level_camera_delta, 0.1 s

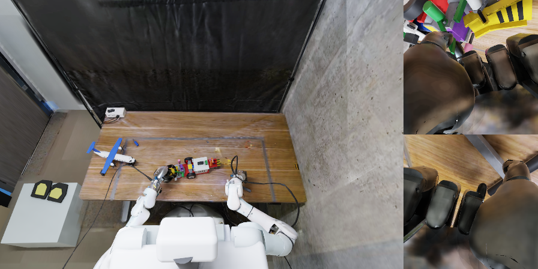R 255 1326 507, 21 97 -12, -46 -1 -89, 37, tips -30 -137 240, -28 -185 241, -7 -144 142, 13 -146 138, 32 -150 128. L -138 1289 561, 72 64 28, -36 0 93, 3, tips -26 162 225, -30 174 227, -12 152 144, 5 158 133, 24 162 123. Camera 1373, 2 83 55, 100 -2 0

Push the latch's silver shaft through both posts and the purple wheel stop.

R500500500500500500503t500500500i500500500r500500500l500500500 L500500506500500500497t500499500i500500500m500500500
